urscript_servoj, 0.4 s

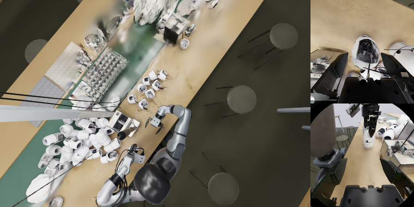R joints -54 -78 96 5 60 -53 56, 154 -106 98, -13 95 -30, 99 12 -7, 81. L joints -116 63 -111 -50 -4 21 -62, 163 86 95, 0 2 -100, -28 96 2, 81. Camera 202 -209 997, 5 -7 -100, -79 -61 0
servoj([-0.9418, -1.3635, 1.6750, 0.0910, 1.0420, -0.9327, 0.9786]) # right
rq_move(3) # right
servoj([-2.0261, 1.1060, -1.9427, -0.8698, -0.0769, 0.3676, -1.0788]) # left
rq_move(3) # left

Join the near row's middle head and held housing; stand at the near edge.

rq_move(0) # right
servoj([-2.2023, 1.2228, -1.8048, -0.8500, -0.2838, 0.2237, -1.2326]) # left
rq_move(1) # left
